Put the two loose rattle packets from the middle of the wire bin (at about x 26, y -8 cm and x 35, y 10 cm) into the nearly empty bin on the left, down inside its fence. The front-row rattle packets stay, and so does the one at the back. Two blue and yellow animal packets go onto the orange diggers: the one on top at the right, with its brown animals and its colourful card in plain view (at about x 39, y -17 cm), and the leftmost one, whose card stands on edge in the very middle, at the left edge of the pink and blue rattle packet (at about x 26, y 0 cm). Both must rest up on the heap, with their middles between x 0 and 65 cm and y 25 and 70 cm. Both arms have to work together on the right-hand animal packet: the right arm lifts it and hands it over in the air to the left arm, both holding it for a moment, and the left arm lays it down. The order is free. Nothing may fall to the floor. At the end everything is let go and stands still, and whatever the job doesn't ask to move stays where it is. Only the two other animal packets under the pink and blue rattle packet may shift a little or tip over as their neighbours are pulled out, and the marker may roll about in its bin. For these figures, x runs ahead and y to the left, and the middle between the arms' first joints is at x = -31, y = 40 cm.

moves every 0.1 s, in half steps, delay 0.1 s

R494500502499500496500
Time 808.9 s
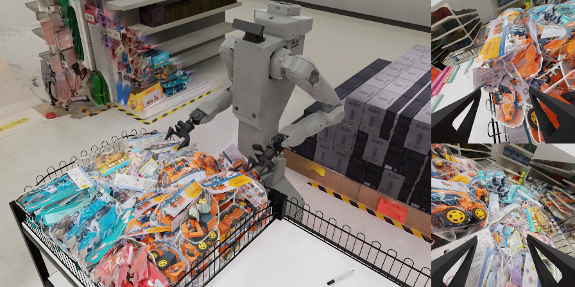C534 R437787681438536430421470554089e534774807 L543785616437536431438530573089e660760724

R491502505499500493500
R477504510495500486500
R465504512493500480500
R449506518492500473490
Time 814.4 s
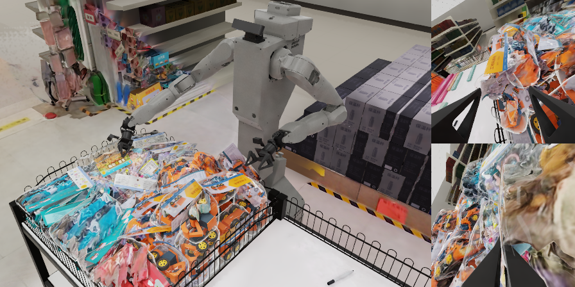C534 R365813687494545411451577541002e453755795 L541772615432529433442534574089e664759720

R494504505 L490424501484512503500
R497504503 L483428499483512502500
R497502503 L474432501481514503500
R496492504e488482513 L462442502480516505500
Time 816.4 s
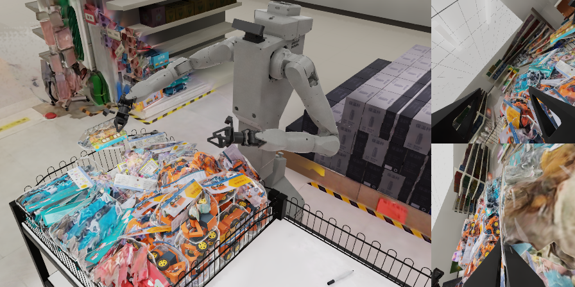C534 R364768690489541409459581542001e448735815 L488732619404480480472579555089e639776664

R546436467486500496499e499478520 L427490509483514505491
R558446459486500494499e503486516 L426494510483512505490
R558448457488500495499 L426496513483512505495
R557442452485500495499 L426494513486512505491
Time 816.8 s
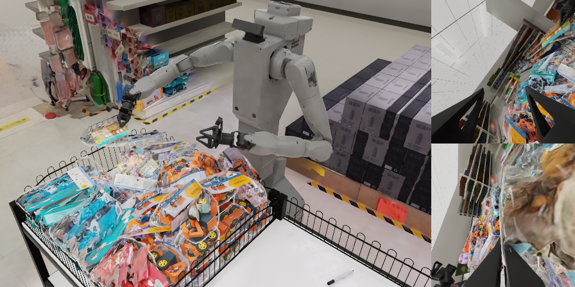C534 R372761685487538408463584540001e448733818 L474732622403476492475584548075e627777656

R558436451482500495499 L426494510486512505494
R561444451485502495499e526546487 L426492510484512506491
R561446454485502495499e532558479 L426494513483512505495
R565446450481502493499 L426494513484510503492
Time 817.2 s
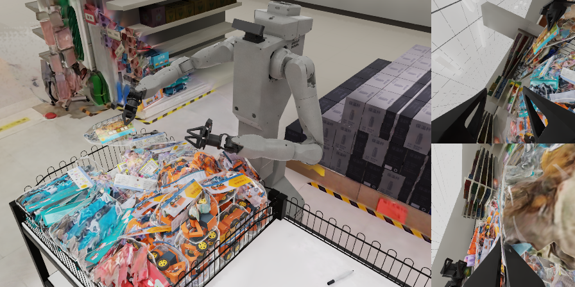C534 R381753677485534407466587537001e451738817 L459733626403474503478589541064e613778650

R567444449481500493499 L426492513486510505495
R561438451485500495499 L424490514484512506491
R554432452485502498499e526558460 L424492514484512506494
R558430451482502498499e535570450 L424492511486512505491
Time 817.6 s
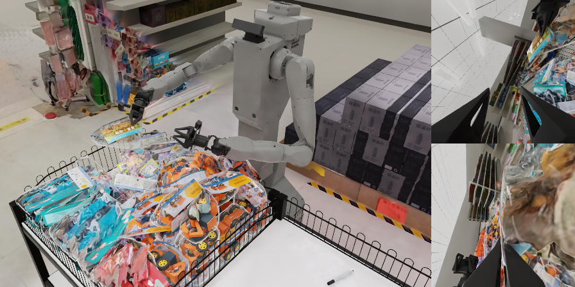C534 R392746669484530406470589534001e456747812 L445733629405472514478592532053e599777645

R563432447479502495499e541574444 L424492511484512503494
R571438445481500493499 L424492514484512503491
R564438451482500495499 L427490514486512505494
R537446472485500498499e522538462 L454492509491508505500
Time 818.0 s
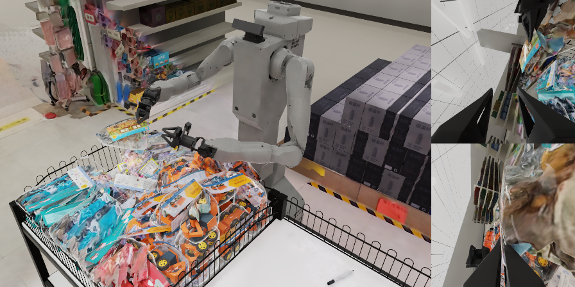C534 R403740660482525405476593528001e462757804 L431733631407472525478595525042e587774641

R528444475486500499499e525542456 L466494507493506504500
R531454472487502498499 L468492507493504504500
R543456467486498496499 L467504505494504500500
R534458478486498499499e520528466 L476502506
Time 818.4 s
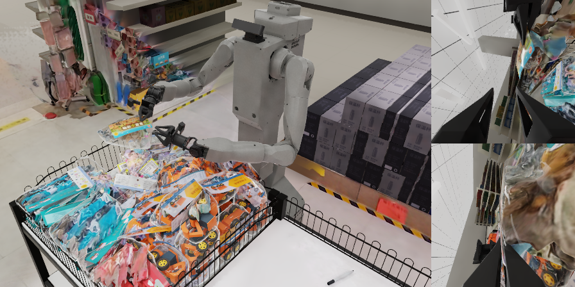C534 R408735656481521404477594526001e465763798 L425732632408472529478595521042e579771639

R521460484489500499499e522530464 L484498509496504501494
R516460485489500499499 L488496505496502501494
R525464483489496499499 L489496502
R522466486490496501499 L490498504499502501500
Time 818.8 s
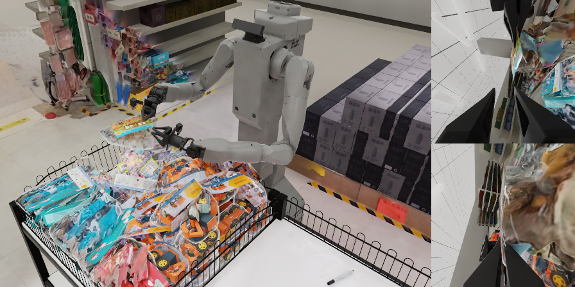C534 R411732654480520404478595524001e469767793 L423732633409473531478596519036e576771639

R516466488490498501499e519522470 L490500504
R515466490490500501499e525526465 L491500502
R518468487487498498499 L494498502
R521470487489496499499 L496498504
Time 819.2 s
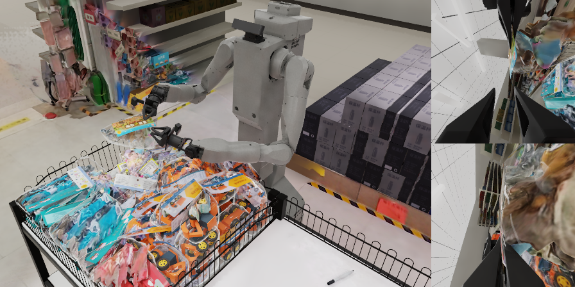C534 R412730653479519404479595523001e471770789 L421732633409472531478596519036e575770639

R515474492490498501499 L498498504
R507470496491498502499e505506488
R507474496491498502499
R507474496493498501499
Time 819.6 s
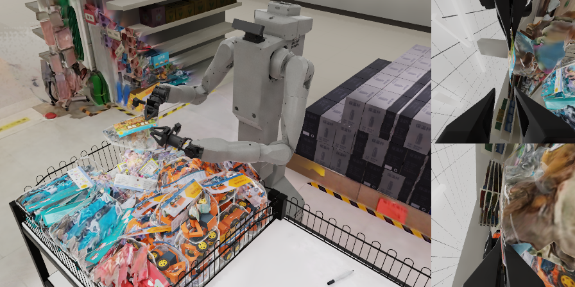C534 R413730652479519404479595523001e472771788 L421732633409472531478596519036e575770639

R509476495492496500499
R509476495492496500499
R507480496493498501499
R504490499
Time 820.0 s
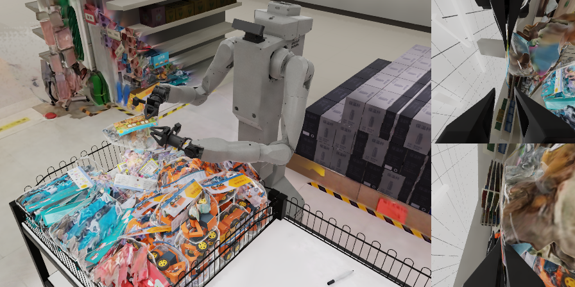C534 R414728652480516403479595520001e472771787 L421732633409472532478596519036e575770639

R501494499
hold
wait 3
L490496504499502501500
L481494506496504501500
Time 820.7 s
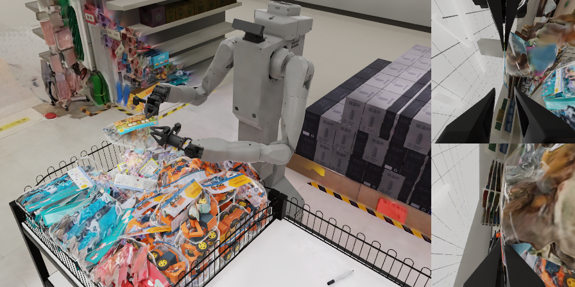C534 R414727651480515403478596520001e472771787 L421732634409472532477596519036e573769639

L460486512496504501500
L450478515497504503500
L459480515
L468484515
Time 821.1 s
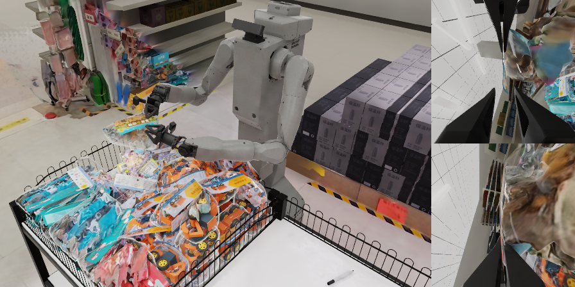C534 R414727651480515403478596520001e472771787 L413729637411472535476596517036e567767638

L471490510
L473496508
L477496507
L485496508
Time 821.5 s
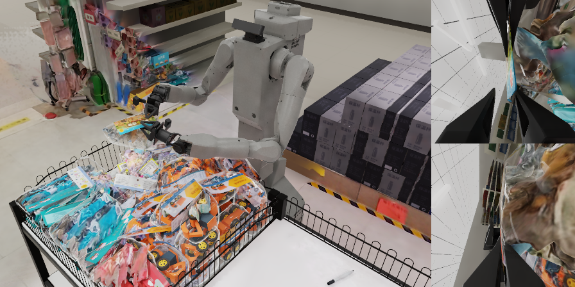C534 R414727651480515403478596520001e472771787 L408727639411471536476596517036e561765639

L487500503
L487496501
L484496501
L484496503
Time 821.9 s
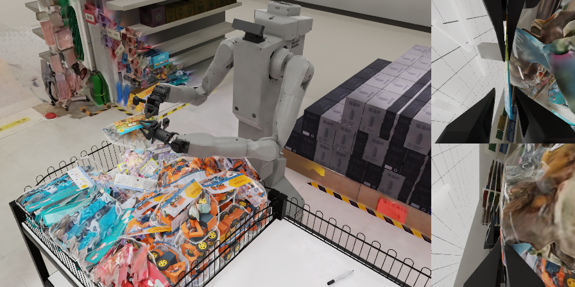C534 R414727651480515403478596520001e472771787 L406726640411472536476596517036e559765640

L489498502
L493500501500500500464
L496502498500500500464
L497502497500500500479
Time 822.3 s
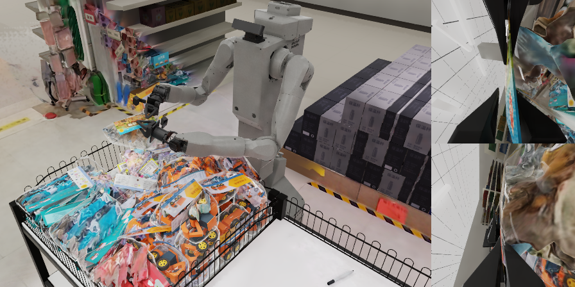C534 R414727651480515403478596519001e472771787 L404726640411472536476596517003e557764640

hold
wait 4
R501502501500500500535
R501502501500500500535
R501502501500500500527
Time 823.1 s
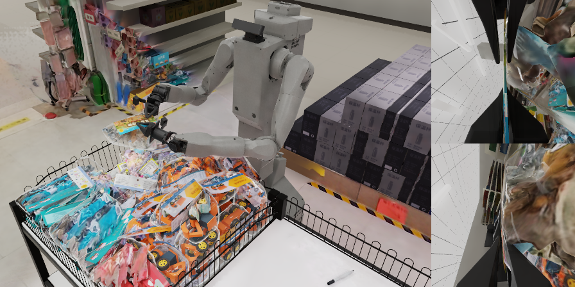C534 R414726652480514403478596519028e472771787 L404728640411473536477596516002e557764640

R501506499501500499507 L501494501
R501504499 L501492501
L501494501
L501496501
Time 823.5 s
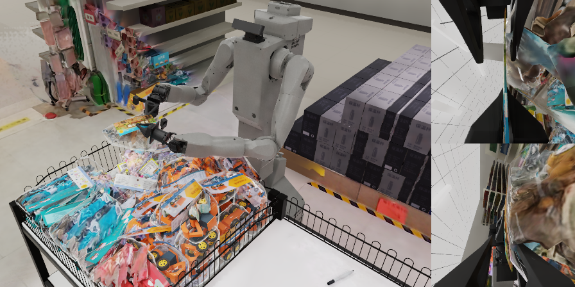C534 R413726652480514403478596519035e472771787 L404728641411473536478596516002e557764640

R501502507
R501500513
R507496529
R510498539e529508517
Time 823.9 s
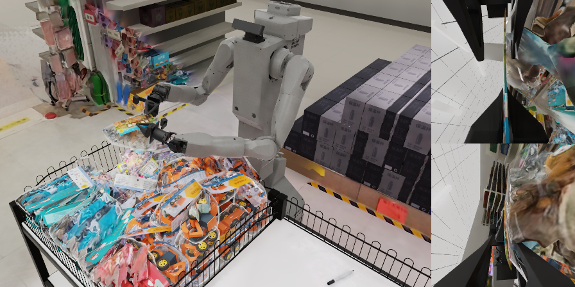C534 R414725654479514403478596518035e474771788 L404728641411473536477596516002e557764640

R514502552503498503500e537510526
R512504556504498504500 L499500499499500499498
R513516553508498512500 L500500497492500494498
R507524550513498518500 L499502496488500489498
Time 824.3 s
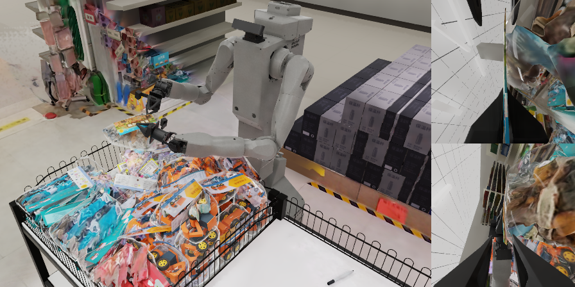C534 R415725664479515403474595520035e479771795 L403728641411474537479597515002e557763639

R496532547518500527500 L498500491480498486498
R492538539519498531500e510482547 L498502486474498483498
R491542535521498532500e507480547 L498504483469498477498
R488544535521498532500 L498502483467498475498
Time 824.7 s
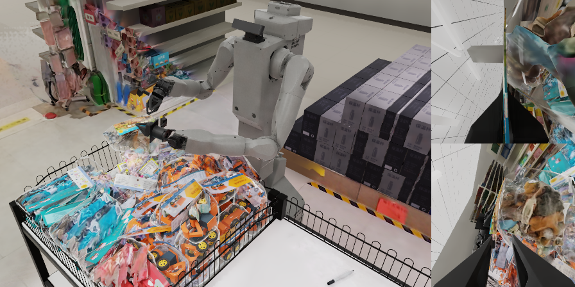C534 R413731673475522406455584531035e481768805 L403729640409492540491600500002e557760634

R489546536524498533500 L495498483466498477498
R488544538522500534500 L495498483466498477498
R488542535522498534500 L497502481465498475498
R491544535524498533500e491450565 L498500483465500475498
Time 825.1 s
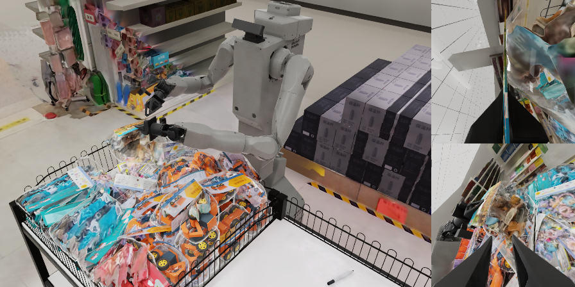C534 R410740679469529409437565542035e481762815 L402731638409517538508597478002e555753627

R488544535524498533500e486446563 L498500480466498477498
R488544535524498533500 L497500481466498477498
R488548529527496530500 L497502481465498475498
R487550525528494526500 L497500481465498475498
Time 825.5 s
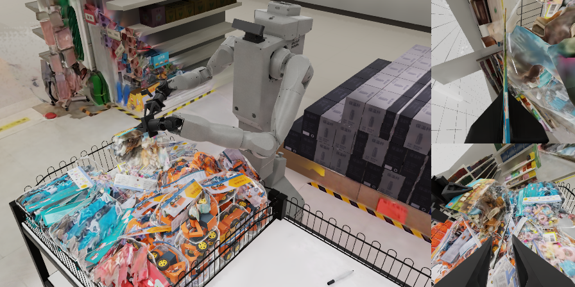C534 R407747686463535414424541550035e478753825 L402732635414539532524587457002e552746621

R488550519531492523500 L496504477465498475498
R485550516534492523500 L496510474466498474498
R486552515536492522500 L493516468465498475498
R486554515536492519500 L492520470465498475498
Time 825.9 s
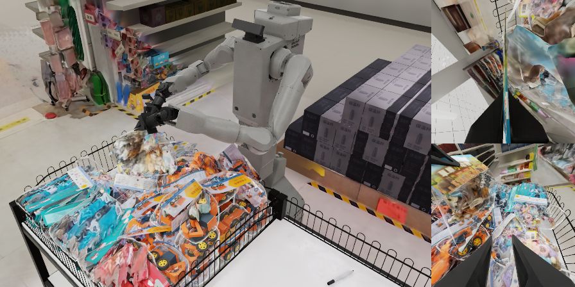C534 R405757689460547421416516552035e472744830 L402734631422559520538570439002e547737617

R484552515536492519500 L489526470463498474498
R482550513536490522500 L489530470465498472498
R481548514536490522500 L488532468465498475498
R481548514536492522500 L486532467465498475498e463446495
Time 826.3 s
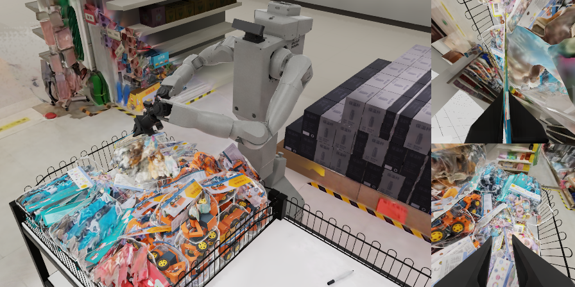C534 R403769692458560432412492548035e463735831 L400741628434575506547548426002e540729616

R478542511534492523500 L490532461463496474498e462442496
R478540511533492522500 L491524454462496472498
R475538511533492522500e443448481 L488520457462496475498
R474536510534492523500e445454477 L488524462462496475498
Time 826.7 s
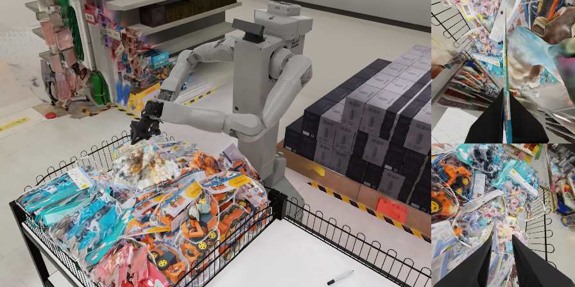C534 R400780695452568445413470539035e454727829 L398747621447584488554522419002e533720617

R472534511535490525500 L491530468466498477498e461452516
R467528508533492525500 L495534470469498477498e464454513
R471524504527494521500 L498526464474496483498
R479526503524496518500e479502473 L501518462478494487498
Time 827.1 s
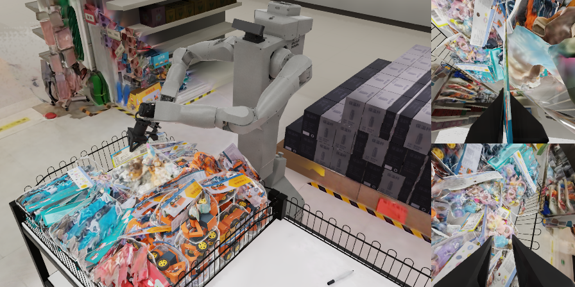C534 R396788698444572459417448522035e447723825 L397756618460587473555499417002e527714620

R483518502518496514500e479496479 L506528471485496492498
R482510500513496512500 L510540475489498494498e502490493
R482498500507498507500 L511542477495498497498e508490488
R486490496 L513528470493496498498
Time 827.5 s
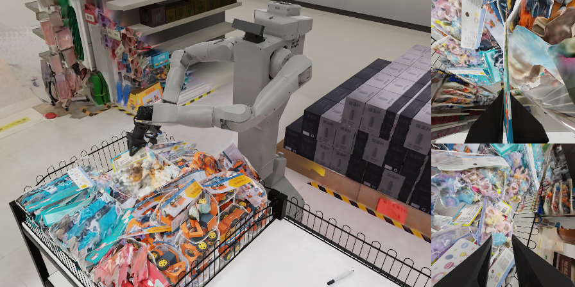C534 R396793699440572464420441515035e445724821 L397764619463588471553494415002e525713621

R494496500 L510510467492494500498
Re485480495 L510512467492496500498
Re482476495 L510518475493496498498
R492492500 L510518478495496497498e502488493
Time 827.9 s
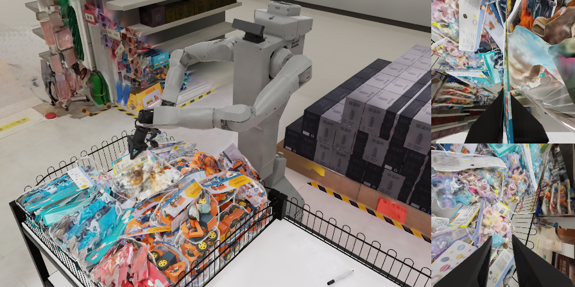C534 R396794699442573465419443514035e444723821 L397765617461587470554495416002e526713621

R490488498 L510518478495496497498e500484492
L507508472493498498498
R507510505 L506500468492496500498
R504506502e488484495 L506500471492496500498
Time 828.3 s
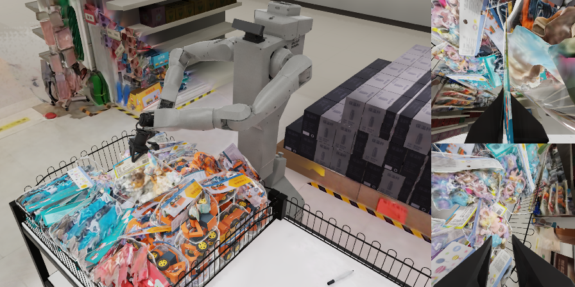C534 R394792699440572465421441515035e443721820 L398769617462588470554495416002e526712620

Re488484495 L507500475493496498498
R492490497 L508500476493496498498
R493492498 L507502478493496498498
R504506502 L508502476493496498498
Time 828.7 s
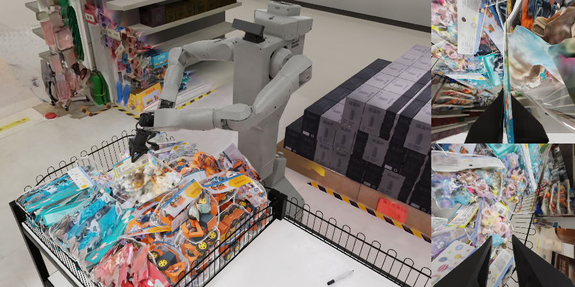C534 R394791698439571464421441516035e442720820 L398769617462587470554495416002e526712620

R508510503 L507500478493496498498
R503504500 L505500482495498497498
L503500489
L500500494
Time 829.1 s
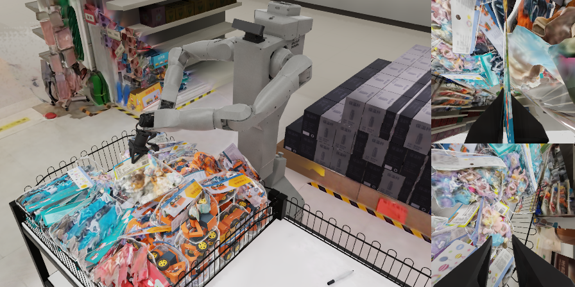C534 R395793698440572465420441515035e442720820 L399769614463587467556492417002e526712620

hold
hold
hold
hold
R500506492501500501500 L501498499500500500534
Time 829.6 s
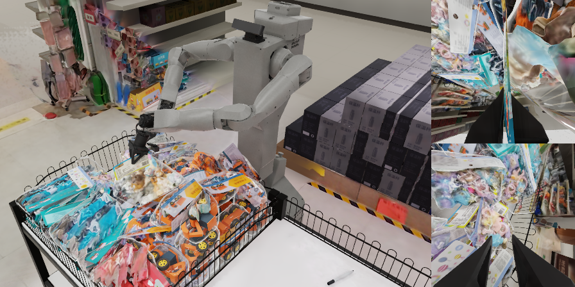C534 R395792698440572464421441515035e442721819 L399769613463587467556492417002e526712620

R501514486504500502500 L500500500500500500534
R502528466507500505500 L504492507501500501525
R509540447508500503500 L508486515503500500506
R511546434508500503500e498570432 L519468521
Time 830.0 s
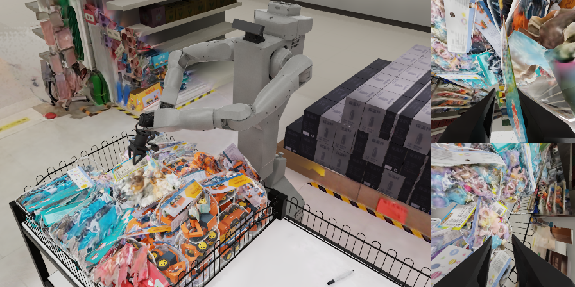C534 R394797695437571469423437512035e442726815 L400768613464586465556490417034e527711618

R507542430508498503500e476538422 L521448524e517472471
R500538428509498508500e456510411 L524436521507500505500e525468462
R490538426512500511500e442496396 L523428511511498509500
R489544413513500512500e439494377 L530438500522496513500
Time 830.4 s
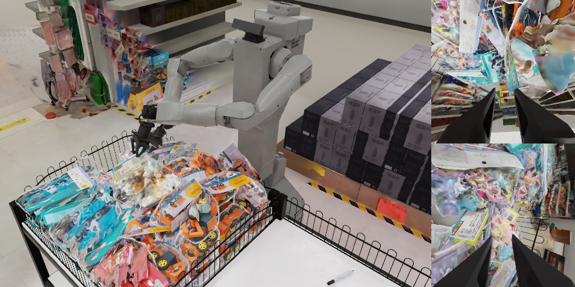C534 R396805687437573472423436508035e440733805 L404755618462587468556494417034e531707613

R489554403516500512500e436496359 L533444489530494516500
R486568394518498511500e444506349 L537446481534492518500
R475574388516498512500e451512343 L539452481536492516500
R453572384513498512500e457514340 L536454487539494516500
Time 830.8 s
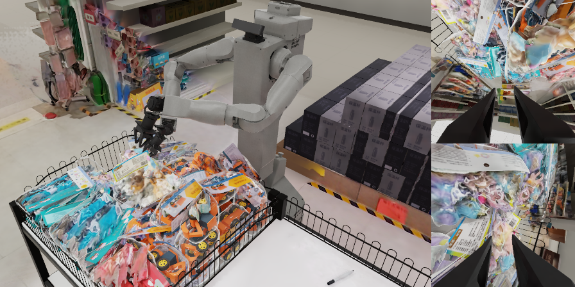C534 R396812680436573476424435505035e435734794 L410741616453587484559518421034e541706605

R440570382511498512500e464514339 L533452489537494518500
R430572388509498510500e471514347 L532456488533494516500
R428566401506498510500e478512361 L529466490528494513500
R439544420504498507500e484504391 L519484494518496508500
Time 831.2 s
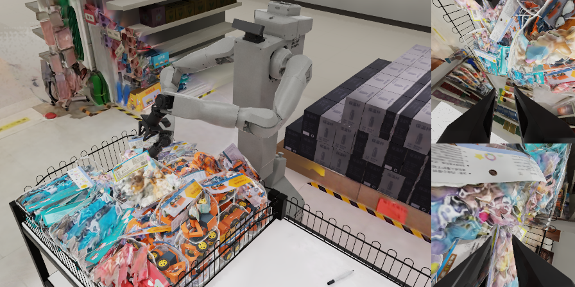C534 R389823670433571479427432501035e432736779 L415731614444583501558541430034e550707599

R451530442e489500421 L510496502511498503500
R464514462 L504500504507500502500
R477512480 L502500509507500502500
R480518496 L502500506505500503500
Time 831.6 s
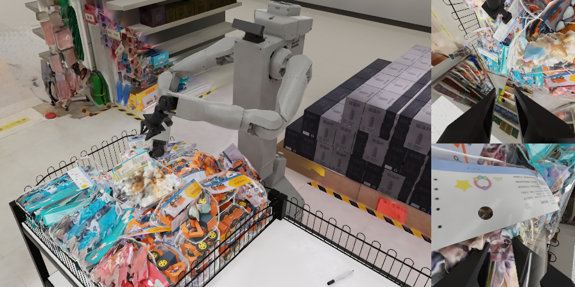C534 R381828660432570478428431502035e430736766 L417730613442582504558545432034e553708598

R493518501 L501500507
R495512497e494490484 L501502507
R496512493e493490480 L501502504
R492508488
